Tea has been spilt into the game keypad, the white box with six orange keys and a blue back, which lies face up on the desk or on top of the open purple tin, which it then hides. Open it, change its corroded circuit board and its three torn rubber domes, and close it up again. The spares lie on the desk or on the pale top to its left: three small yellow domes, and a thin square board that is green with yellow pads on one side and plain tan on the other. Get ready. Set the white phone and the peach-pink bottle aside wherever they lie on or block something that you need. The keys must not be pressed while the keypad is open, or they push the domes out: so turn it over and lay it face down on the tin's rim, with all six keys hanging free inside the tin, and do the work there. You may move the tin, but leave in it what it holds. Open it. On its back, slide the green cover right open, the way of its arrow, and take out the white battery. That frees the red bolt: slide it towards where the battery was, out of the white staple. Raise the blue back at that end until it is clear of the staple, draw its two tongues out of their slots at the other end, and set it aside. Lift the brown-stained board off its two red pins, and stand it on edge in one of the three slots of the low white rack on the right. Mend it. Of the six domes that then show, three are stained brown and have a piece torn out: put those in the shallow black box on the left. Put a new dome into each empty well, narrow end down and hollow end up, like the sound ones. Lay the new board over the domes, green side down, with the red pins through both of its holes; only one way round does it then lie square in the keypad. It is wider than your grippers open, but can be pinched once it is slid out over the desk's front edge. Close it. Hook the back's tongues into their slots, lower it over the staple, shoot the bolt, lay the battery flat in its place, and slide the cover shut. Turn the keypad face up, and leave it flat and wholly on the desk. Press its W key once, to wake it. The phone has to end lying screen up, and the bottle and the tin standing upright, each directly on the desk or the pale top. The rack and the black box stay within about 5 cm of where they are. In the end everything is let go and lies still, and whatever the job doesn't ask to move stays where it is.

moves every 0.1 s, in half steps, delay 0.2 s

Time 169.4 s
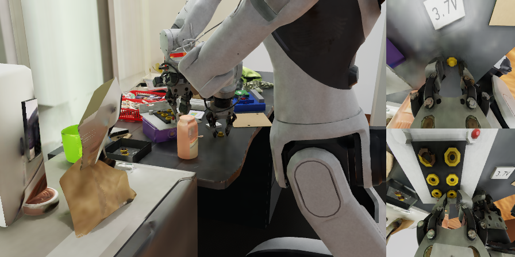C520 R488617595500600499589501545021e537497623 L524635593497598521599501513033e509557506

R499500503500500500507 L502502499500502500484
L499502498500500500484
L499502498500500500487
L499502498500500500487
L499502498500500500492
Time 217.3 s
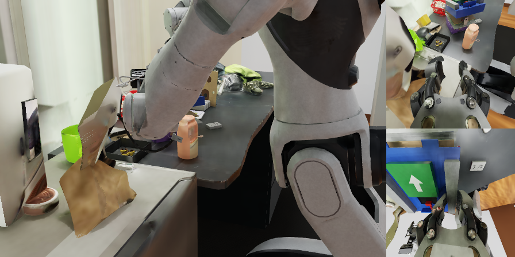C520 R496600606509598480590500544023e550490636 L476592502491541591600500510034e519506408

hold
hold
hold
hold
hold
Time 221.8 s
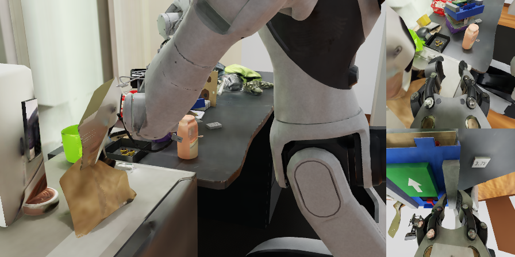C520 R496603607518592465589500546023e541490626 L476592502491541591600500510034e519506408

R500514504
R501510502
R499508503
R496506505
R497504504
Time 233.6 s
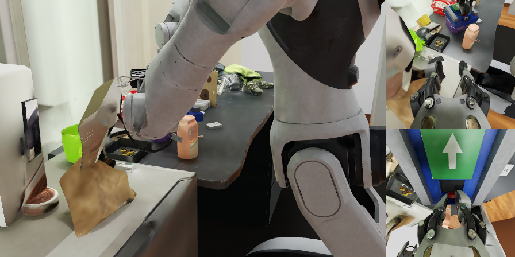C520 R485611591501600499588500548015e532486606 L476592502491541591600500510034e519506408

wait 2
R501500497
R502500495
R502500495
R503500494
R503500494
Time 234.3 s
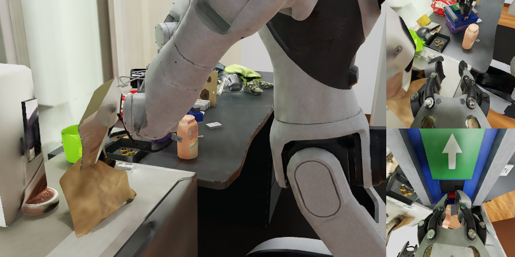C520 R485611592501600500588500547015e532486606 L476592502491541591600500510034e519506408

R502500492
R503500494500500500514
R503500494500500500514
R502500495498500501509
R502500495
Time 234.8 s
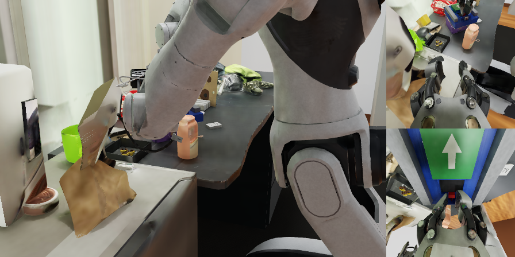C520 R486611592500600500588500547023e532486605 L476592502491541591600500510034e519506408

R502500495
R503500496
hold
hold
hold
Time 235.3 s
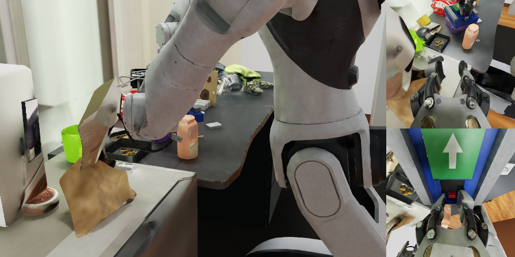C520 R486611591500600499588500547028e532485606 L476592502491541591600500510034e519506408

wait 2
R500498500
R499494503
R499496503
R497502504
R497502504502502499495
R497502504502502499495
R497500504501500502490
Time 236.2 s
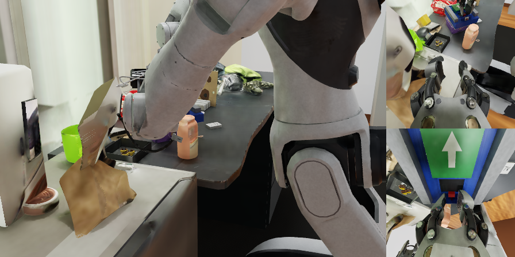C520 R486611591500600499588500547027e532485606 L476592502491541591600500510034e519506408

R497500504501500502490
R499500503500500500490
R497500504500500500492
R499500503500500500493
R499500503501500502495
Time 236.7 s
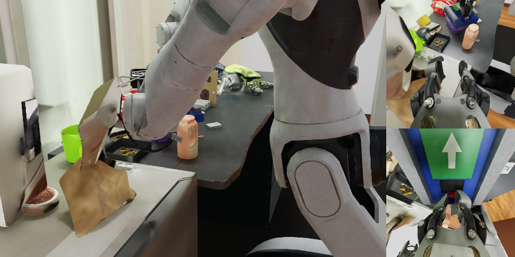C520 R486611591500600499588500547015e532485606 L476592502491541591600500510034e519506408

R499500503501500502495
R498500501500500500505
hold
hold
hold
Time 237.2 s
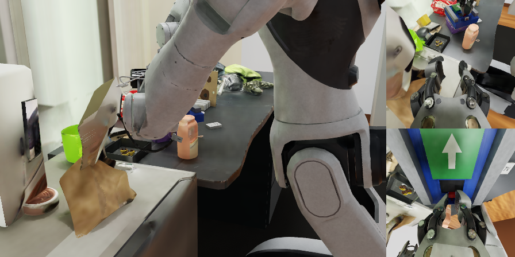C520 R486611591500600499588500547015e532485606 L476592502491541591600500510034e519506408

R501500497
R503502496
R503500494
R505500493
R505500493
R503500494
R503500494500498500514
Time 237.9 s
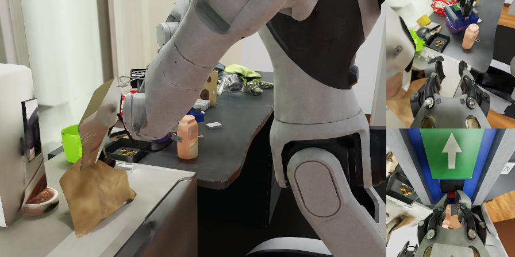C520 R486611591500600499589500546015e532485606 L476592502491541591600500510034e519506408

R503500494500498500514
R503502494499500498510
hold
hold
hold
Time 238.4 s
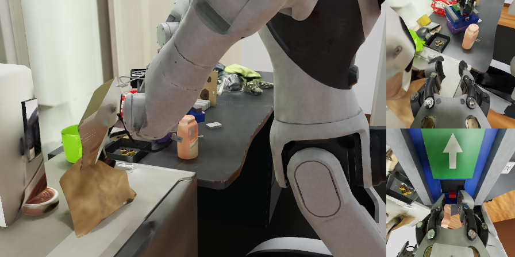C520 R486611590500600500588500547028e532485605 L476592502491541591600500510034e519506408

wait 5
R501498502
R502496504
R502496504500500500495
R500496504501500502495
R499496503501500502490
R497498504501502502490
R496498505501502502490
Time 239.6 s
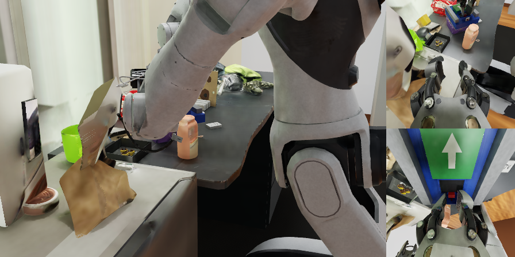C520 R487611590500600499588500547021e532485605 L476592502491541591600500510034e519506408

R496496505500500500492
R497498504502500499493
R497498504503500501495
R497498504501500502495
R498498501500500500505
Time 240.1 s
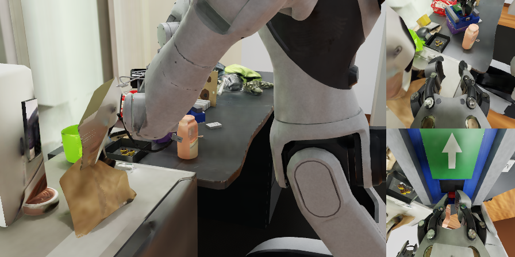C520 R487611590501600499589500546015e533485605 L476592502491541591600500510034e519506408

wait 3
R499500498
R501500497
R503500496
R503500494
R502500495500500500514
